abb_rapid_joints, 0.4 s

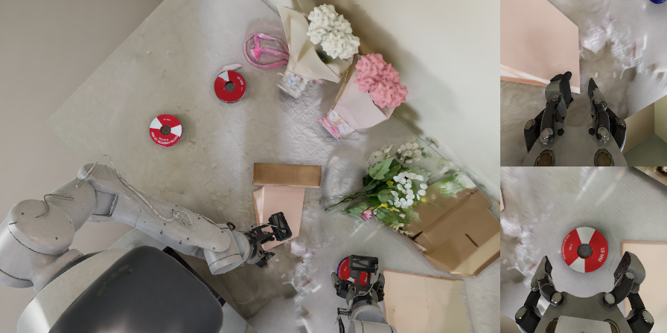R joints -92 -60 97 -101 -59 -37 62, 378 -321 33, 40 31 -86, 60 -80 -1, 121. L joints 62 -78 -17 -98 48 46 -49, 270 -97 25, 31 -37 -88, -40 -89 24, 27. Camera 276 -26 1368, 10 9 -99, 67 -74 0
T_ROB_R: MoveAbsJ [-92.2,-59.6,97.4,-100.5,-58.7,-36.6,62.0], vmax, fine, tool0;
T_ROB_R: g_MoveTo 120.6;
T_ROB_L: MoveAbsJ [61.5,-77.9,-16.9,-97.7,47.5,45.9,-49.4], vmax, fine, tool0;
T_ROB_L: g_MoveTo 26.9;

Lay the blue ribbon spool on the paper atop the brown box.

T_ROB_R: MoveAbsJ [-91.3,-59.8,95.9,-98.1,-60.7,-36.7,59.7], vmax, fine, tool0;
T_ROB_R: g_MoveTo 119.8;
T_ROB_L: MoveAbsJ [63.9,-79.0,-18.9,-95.3,49.6,43.4,-49.1], vmax, fine, tool0;
T_ROB_L: g_MoveTo 25.6;
